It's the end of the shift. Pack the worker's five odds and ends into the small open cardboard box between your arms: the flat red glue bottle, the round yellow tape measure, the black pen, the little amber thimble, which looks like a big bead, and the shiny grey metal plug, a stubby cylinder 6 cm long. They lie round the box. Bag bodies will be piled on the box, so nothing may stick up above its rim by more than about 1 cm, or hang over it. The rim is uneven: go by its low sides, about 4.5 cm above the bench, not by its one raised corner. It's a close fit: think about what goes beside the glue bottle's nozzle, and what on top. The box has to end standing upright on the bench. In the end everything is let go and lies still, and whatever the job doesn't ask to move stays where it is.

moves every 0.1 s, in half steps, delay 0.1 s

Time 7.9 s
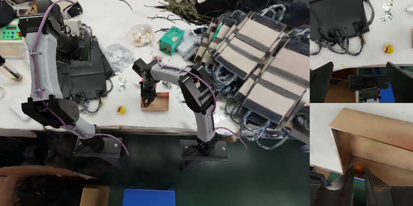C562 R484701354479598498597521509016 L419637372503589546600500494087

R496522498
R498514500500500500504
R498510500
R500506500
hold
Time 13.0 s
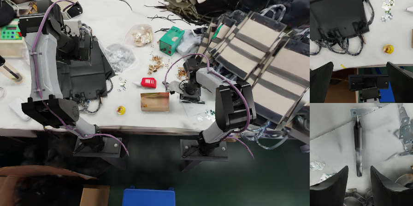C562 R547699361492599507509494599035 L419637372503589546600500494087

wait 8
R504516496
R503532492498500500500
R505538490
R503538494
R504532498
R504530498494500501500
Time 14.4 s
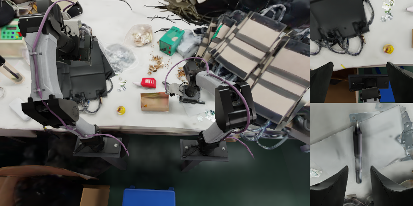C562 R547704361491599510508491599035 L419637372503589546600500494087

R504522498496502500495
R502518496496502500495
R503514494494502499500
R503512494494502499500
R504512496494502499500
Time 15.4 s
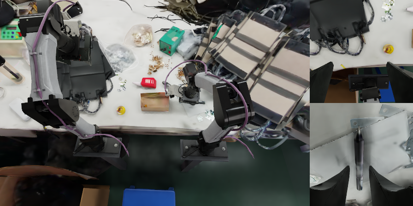C562 R547707361491599508508493599031 L419637372503589546600500494087

hold
hold
hold
R500500500500500500469
R500500500500500500469
R500500500500500500487
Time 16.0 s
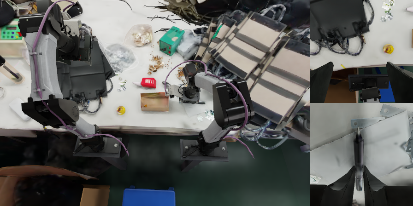C562 R547707361492599508508493599012 L419637372503589546600500494087

R500500500500500500489
R497468514506500501489
R494436529514500505489
R480410526519500506490
R466394523523498510490
R418404521527498514490
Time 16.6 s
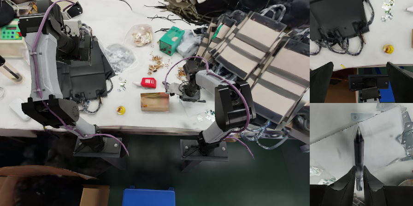C562 R547701361491599509508492599012 L419637372503589546600500494087

R372420523530498517490
R347440515524500518490
R346450511520506516490
R352450511520510516490
R357450513521514514490
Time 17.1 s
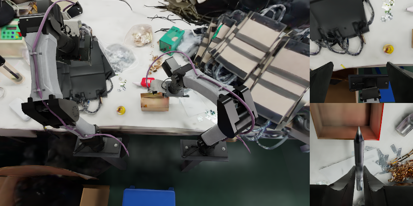C562 R520690361481596520499480598012 L419637372503589546600500494087

R369446514521514514490
R379446517521514514490
R405472520519514512490
R426496525517512511490
R466522519510512503490
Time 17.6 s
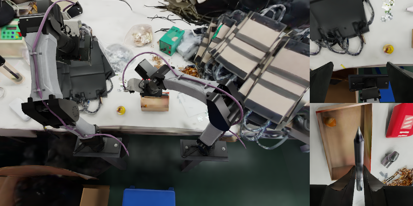C562 R494685361473592528502471596012 L419637372503589546600500494087

R491534513506510499490
R505526508504508498490
R510522503502504496490
R507510505
R503504506
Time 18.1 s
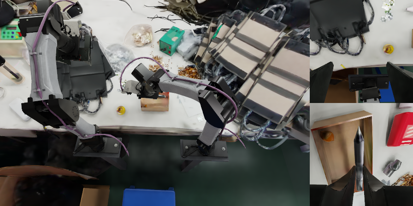C562 R492691362473591530505470595012 L419637372503589546600500494087

R503502506
R505502506
R505502506
R505502506
R503500506
R502500504
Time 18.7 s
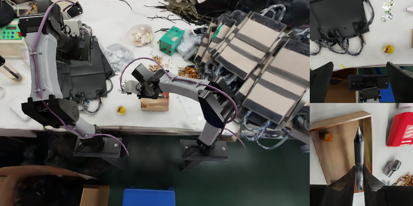C562 R492691363473591531505469595012 L419637372503589546600500494087

hold
hold
hold
hold
R505516506501500494490
R509530511503498486490
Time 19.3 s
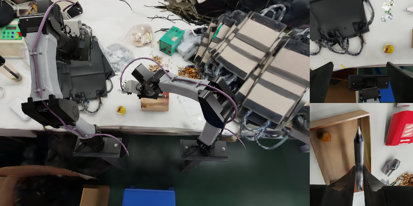C562 R492691363474591533506468595012 L419637372503589546600500494087

R515546515500498478490
R520552516500498476490
R516548517502498478490
R509542515502498482490
R507534511503496486490
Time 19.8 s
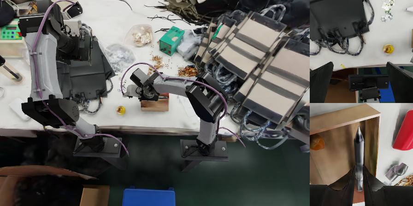C562 R495702365487594531503469595012 L419637372503589546600500494087

R503526512501496490490
R501514508502498496504
R497508506502500500500
R496502504
hold
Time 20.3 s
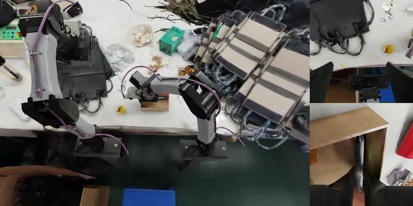C562 R495706367490594532502468595012 L419637372503589546600500494087

hold
hold
hold
R494490505502500502514
R489478509505500506507
R485450509507500507500
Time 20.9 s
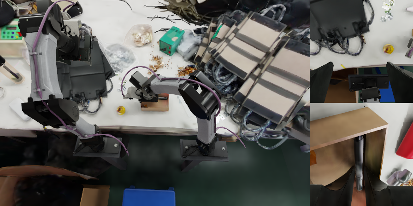C562 R495706367490594532502468595019 L419637372503589546600500494087

R481422508509500509500
R482396498507500509500
R481378490509500511500
R492364499506520520505
R505358512500540528505
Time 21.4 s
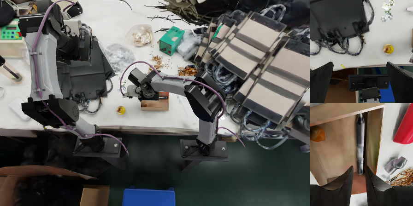C562 R497697364493595530501470595020 L419637372503589546600500494087

R523396556497558530517
R542440593495566531514
R552476610497564530520
R548500608496558528512
R536506595498548528511
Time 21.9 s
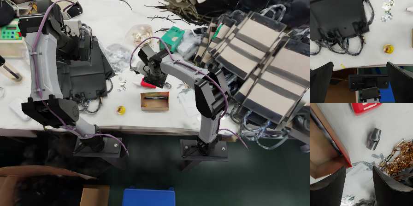C562 R507684379494595532540473587046 L419637372503589546600500494087

R528500590502542528505
R519518557500534522500
R513540531498528518500
R495540507497514510500
R489542487496504504500
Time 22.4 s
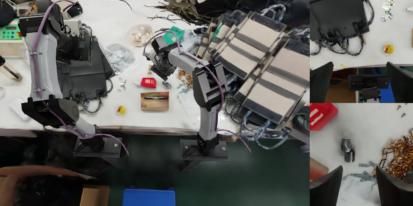C562 R514690393492593535564478573053 L419637372503589546600500494087

R487530487
R491518491
R489506493
R490502495
R490502495
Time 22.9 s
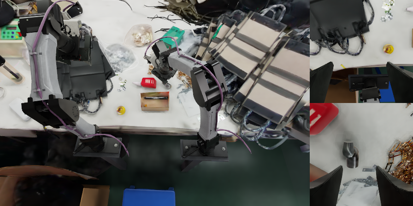C562 R514695392493594534566479572053 L419637372503589546600500494087

R490502495
R490502495
R492502497
R496500498
hold
hold
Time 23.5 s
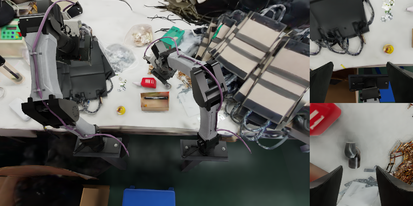C562 R513696391492594534566479573053 L419637372503589546600500494087

hold
hold
hold
R500520496498500498500
R499540492
R499550492496502498500
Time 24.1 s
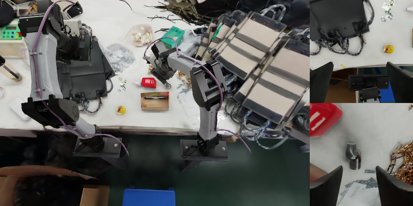C562 R513697391491594534566480573053 L419637372503589546600500494087

R499550492
R498534498
R498524500
R498512500502500500492
R500508500502500500492
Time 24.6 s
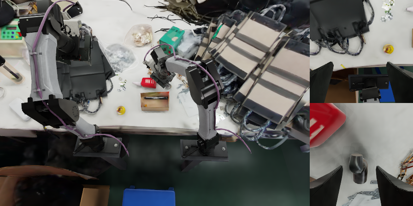C562 R512705391492594533566481572052 L419637372503589546600500494087

R502504498500500500495
hold
hold
hold
R500500500500500500464
R500500502500500500464
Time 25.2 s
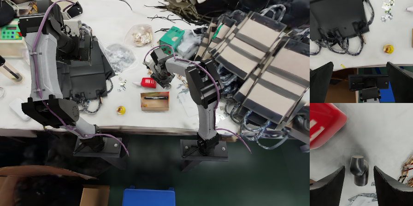C562 R512706391492594533566481573038 L419637372503589546600500494087

R500500502500500500481
R500500502500500500484
R495460512508500503484
R488422523515500507484
R479398508511484507490
R467376495511468509490
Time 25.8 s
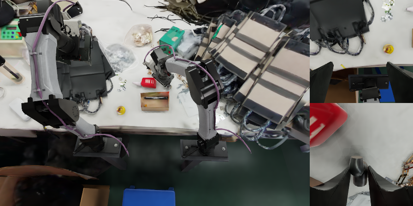C562 R512705390492595531566481573027 L419637372503589546600500494087

R438384457511450509490
R417404423509436507490
R396410409511430507490
R394412409511430507490
R410422416508438505490
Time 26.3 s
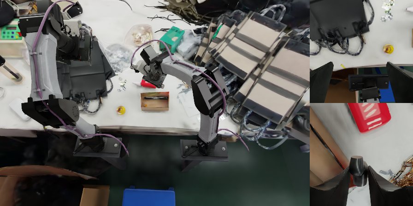C562 R498689377480594528539482590027 L419637372503589546600500494087

R421426425509446507490
R435452447511456509490
R446478461511464509490
R475514484508476501490
R499544494503488492490
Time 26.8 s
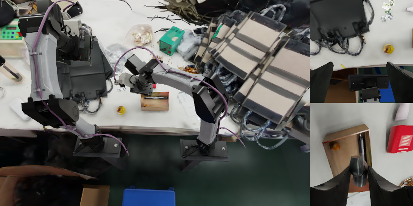C562 R484685362471593522509480598027 L419637372503589546600500494087

R508538501499496494490
R506526503500502496490
R506510503
R504500504
R504500504
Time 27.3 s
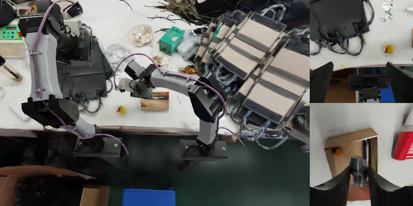C562 R484691362472594520506481598027 L419637372503589546600500494087

R504500504
R504498504
R504498504
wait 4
R502514500500498498490
R504532500
R506546499500498496490
R506552499499498494490
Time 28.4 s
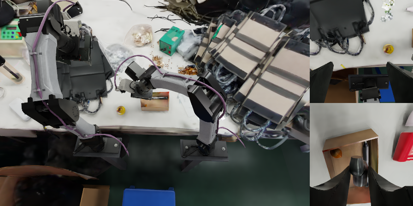C562 R484694362472594521507480598027 L419637372503589546600500494087

R504552502499498494490
R502548504
R501536506502498496490
R501528506
R503520506504498496490
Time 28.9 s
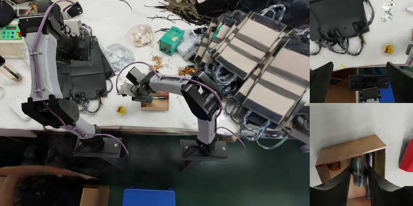C562 R484702363473594522507479598027 L419637372503589546600500494087

R505516508504498496490
R505512508503498494504
R505510506501498494500
R504508504
R502506504
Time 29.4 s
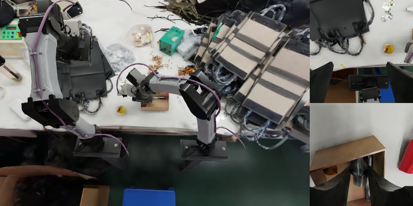C562 R484704364474594524507477597027 L419637372503589546600500494087

R500504504
R500504502
hold
hold
hold
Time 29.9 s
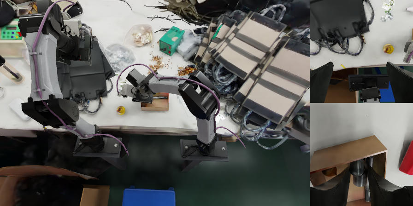C562 R485705364475594524506477597027 L419637372503589546600500494087

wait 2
R498498502
R498498502
R498498502
R498496502
R498496504504500500500
R501496508506500497500
R495484512508500501514
R489472517508500505506
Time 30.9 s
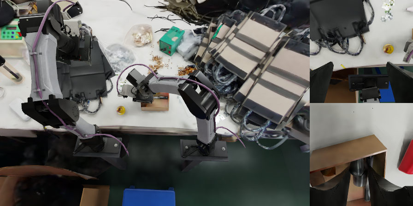C562 R485705364476594525505476597029 L419637372503589546600500494087

R485446513509500509500
R483426508509500511500
R492414495507500507500 L527512506496514500500
R497404486507500507500 L553524511494528501500
R510392497505514510500 L582548519486548501500
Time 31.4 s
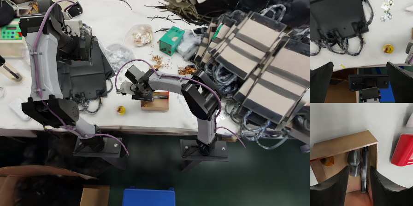C562 R485698365477594526505475597033 L421637373504589545600500491087

R521384508501530512500 L594568524480560504500
R545376508498544518500 L603582529476568506500
R568372502496554522500 L607584529478572506500
R602392491494558523510 L611576530483574508494
R617412484494558521510 L611568534487576509494
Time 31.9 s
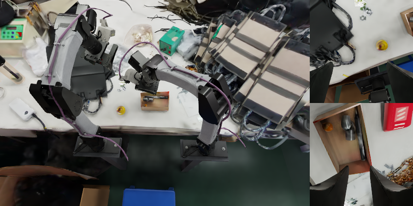C562 R495678364481595526524479595035 L441650378516594529588500452086

R621416485494558521516 L607570531485576515495
R619416486496556522510 L601568531486576519500
R615420486496554524515 L601566533490576519500
R613416488500554524510 L599566535492576519500
R613416486502550524515 L600566537496576518500
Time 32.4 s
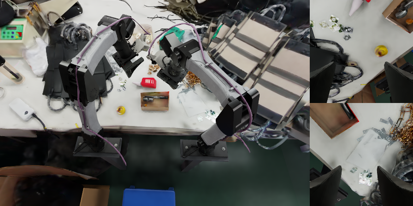C562 R523661362485594529561486578059 L464667384515599507554497416080

R613418486504544522510 L602568537496578520500
R608432491502542520514 L591568534498574520500
R602444497498540518509 L581570533500570518500
R594462498500534518511 L556572525501556516500
R586476500502530518506 L540574521501546514500
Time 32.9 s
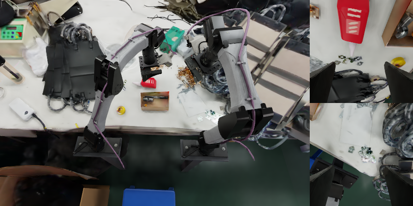C562 R551647361488594533586493550081 L484683389503600496511496401080

R572502500501524516500 L525562512501530506500
R560518501501518514500 L518552502498518502500
R542522500503512512500 L494538503496506502500
R530526497501508510500 L480530506496500502500
R506522497499502508500 L482522506
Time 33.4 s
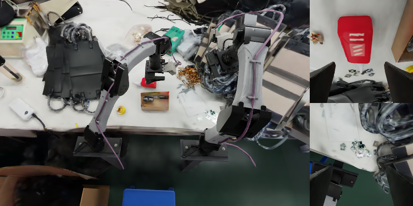C562 R567647361490593536595498532086 L489692392500600497496497400080

R492520497498500504500 L486514501
R486516497 L490508501
R488514497 L494506501
R490510497 L494506501
R490508497 L494506501
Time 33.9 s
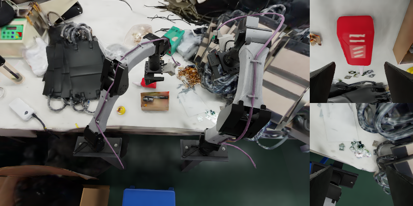C562 R568648361490593535595499532086 L487694392500600496497496400080

R492508495 L494506501
R492510495 L496502500
R492506495
R494500497
R494496499
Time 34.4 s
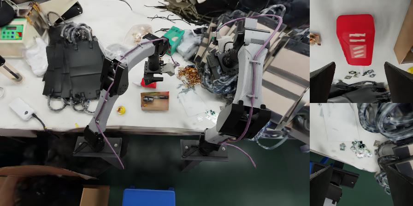C562 R568650361489593534595500531086 L487695392499600496496496400080

R496498500
hold
hold
hold
hold
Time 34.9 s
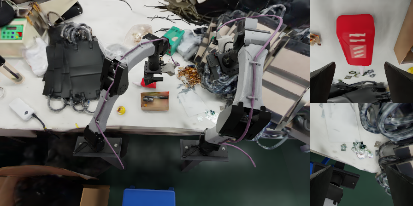C562 R567649361489593535595500531086 L487695392499600496496496400080

hold
L500516498
L500532496498500500500
L498540496
L500536498
L502526502
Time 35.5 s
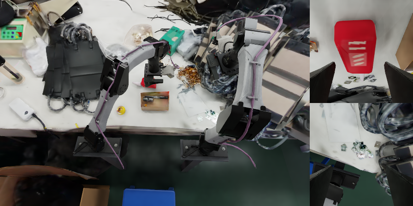C562 R567649361488593535595500531086 L487700392499600495496495400080

L502520502
L502518502500500500489
L502518502500500500489
L500516498498500500493
L500510498
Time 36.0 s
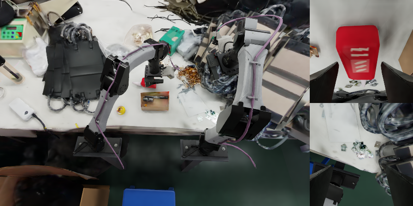C562 R567649361488593535595500531086 L487702393500600497496497400069

L500510498
L500508498
L500508498
L500506498
L500506498
L500506498
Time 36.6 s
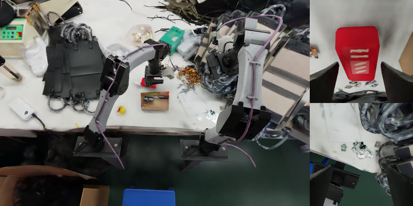C562 R567649361488593535595500531086 L487702393500600496496496400069

L500504500
hold
hold
hold
hold
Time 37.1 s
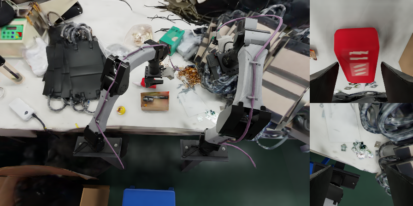C562 R567649361488593535595500531086 L487703392500600496496496400069

L500500500500500500465
L500500500500500500465
L500500500500500500481
L500500500500500500487
L505476506502500500487
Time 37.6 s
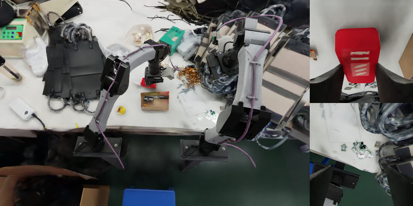C562 R567649361488593535595500531086 L487703392500600496496496400048

L509454511506500497487
L524414494509502493490
L538378475513502491490
L548384432511502491490
L564390400515502487490
